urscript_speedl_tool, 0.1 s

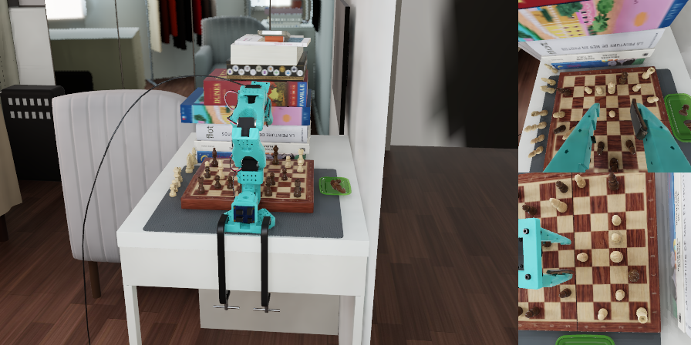R 7 337 1270, 6 62 78, 99 6 -12, 23. Camera 492, 0 34 94, 100 1 0

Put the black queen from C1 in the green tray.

speedl(in_tool([0.006, 0.029, 0.018, -0.01, -0.08, 0.00]), a=5)
rq_move(205)
